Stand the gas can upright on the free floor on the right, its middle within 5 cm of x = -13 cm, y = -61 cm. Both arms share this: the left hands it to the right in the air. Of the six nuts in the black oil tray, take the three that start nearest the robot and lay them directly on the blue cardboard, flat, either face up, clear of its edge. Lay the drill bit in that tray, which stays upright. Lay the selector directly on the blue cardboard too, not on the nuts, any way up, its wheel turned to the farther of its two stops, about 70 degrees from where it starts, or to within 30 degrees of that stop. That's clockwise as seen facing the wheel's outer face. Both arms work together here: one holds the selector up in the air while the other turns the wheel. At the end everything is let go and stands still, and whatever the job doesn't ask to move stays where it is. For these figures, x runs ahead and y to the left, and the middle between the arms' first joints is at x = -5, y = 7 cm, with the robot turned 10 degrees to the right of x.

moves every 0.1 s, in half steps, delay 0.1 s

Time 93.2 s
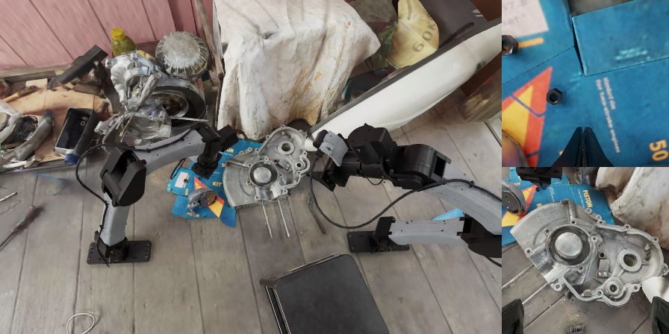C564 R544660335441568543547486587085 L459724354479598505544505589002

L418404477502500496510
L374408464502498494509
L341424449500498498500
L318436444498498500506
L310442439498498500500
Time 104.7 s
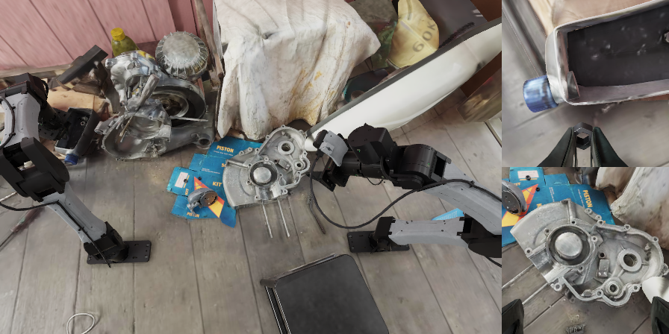C564 R544660335441568543547486587085 L341699370478597509525496597013

L601488359488502495490
L627500384490504495490
L648508403492506495490
L668516425494506498490
L674522433496502498490
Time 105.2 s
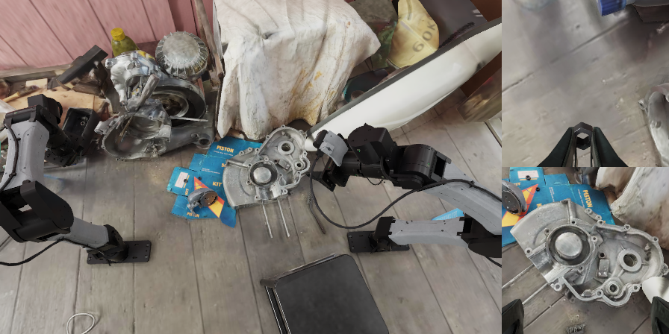C564 R544660335441568543547486587085 L367694347480598506533501594013

L676530450496498498490
L674534459498494500490
L672542477496490500490
L667546489496486500490
L666556509494486502490
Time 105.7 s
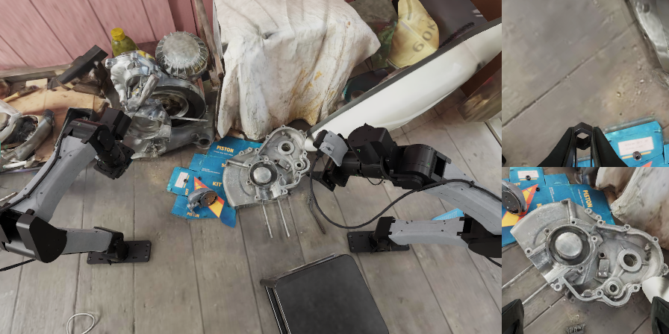C564 R544660335441568543547486587085 L403697342482598510544499590013

L668554529498486502490
L671552545502488500490
L671554547500490500490
L653560542500492500490
L638566535500494500490
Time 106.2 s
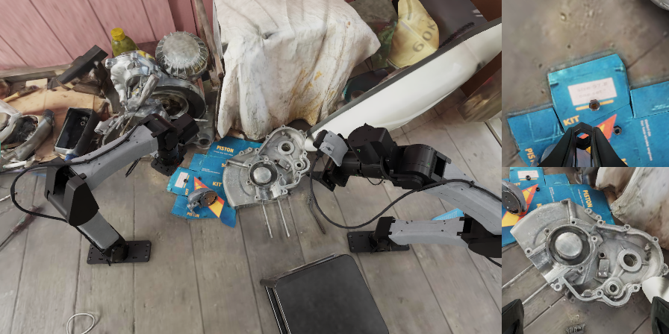C564 R544660335441568543547486587085 L438706350481598508546502589013

L609572523
L589578515498496500490
L562578505496496502490
L546576500496496502490
L531562494496496502490
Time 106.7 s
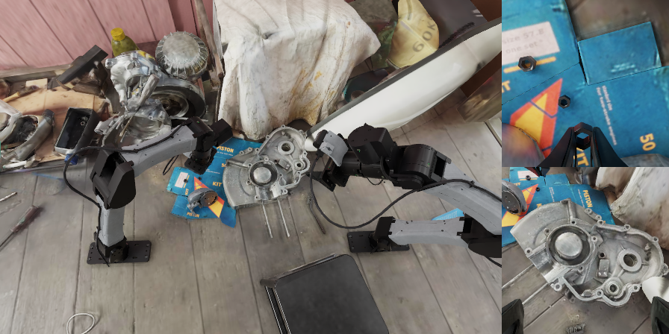C564 R544660335441568543547486587085 L458719356481598510546500589013

L523548492
L517534489
L513528489
L513524489
L511524489
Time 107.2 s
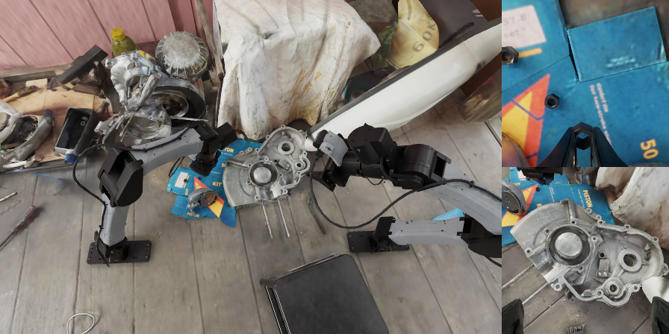C564 R544660335441568543547486587085 L459722356481598510545500589013

L511524489
L511524489
L511524487
L511524487
L511524489
L511524489
L511524489
L511524489
L511524489
L505534482494498502490
L502542476492498503490
L498550474490498505490
L496558470488498505490
L496564470488496505490
L497566468488498505490
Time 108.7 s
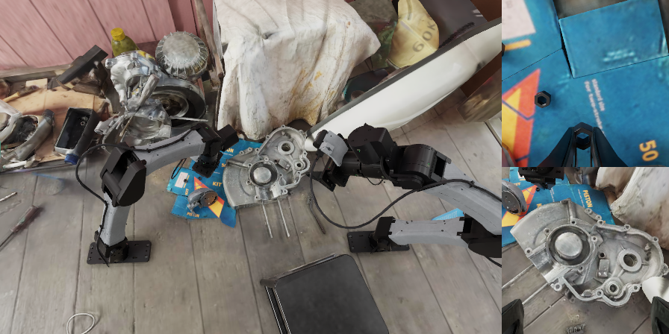C564 R544660335441568543547486587085 L461726357482598510545499589013

L497564468488498505490
L496562470488498505490
L494554469488498505490
L492546471490498505490
L492538471490498505490
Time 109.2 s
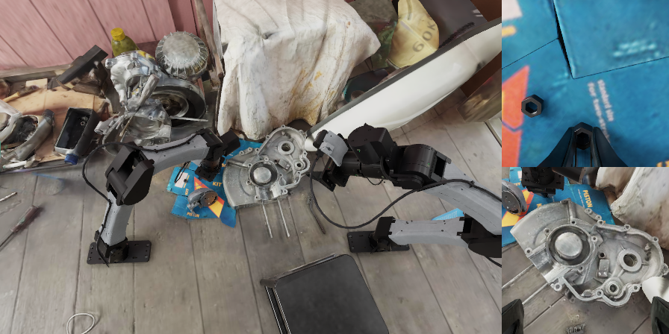C564 R544660335441568543547486587085 L462732356482598508545501590013

L492536471490498505490
L492536471490498505515
L492536471490498505515
L490536471490498505512
L494536477492498503500
L494536477492498503500
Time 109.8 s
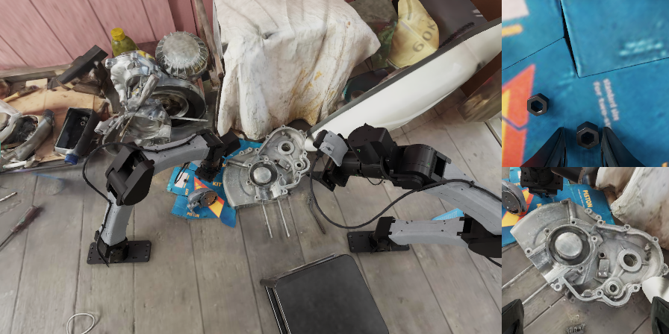C564 R544660335441568543547486587085 L462732355481598508544502590026

L494536477492498503500
L495514484494498502500
L497494490494500500500
L491460491
L487428493
L459412483498496496500
L432404477498490494500
L385410463498482494500
L352430448496478498500
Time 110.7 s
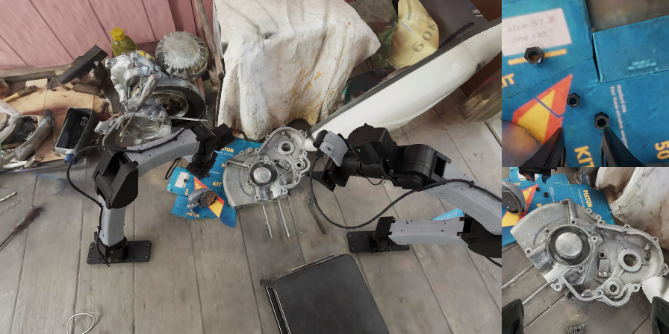C564 R544660335441568543547486587085 L452717352481598506540502592026

L332446439494476500500
L326450436494476498500
L322454436496476498500
L322458438496476498500
L322470444496476500500
